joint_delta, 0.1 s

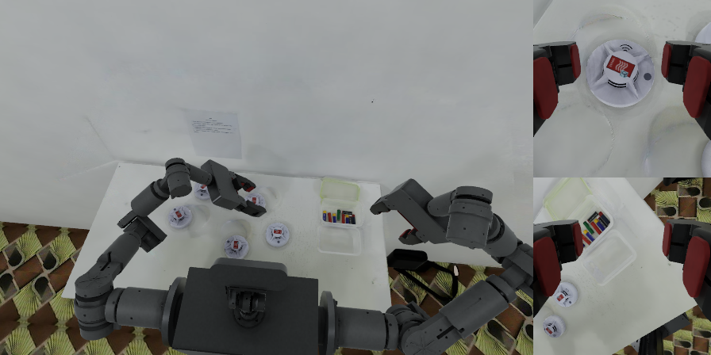R joints 33 42 40 -108 -57 -133 -60, 346 -423 286, 30 0 -95, -65 -73 -21, 106. L joints -139 -87 136 -103 -47 94 -3, 514 48 50, 22 -53 -82, -92 -39 1, 106. Camera -135 -40 1271, 53 4 -85, 9 -100 1

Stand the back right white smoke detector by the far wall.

L506503500495503496503500
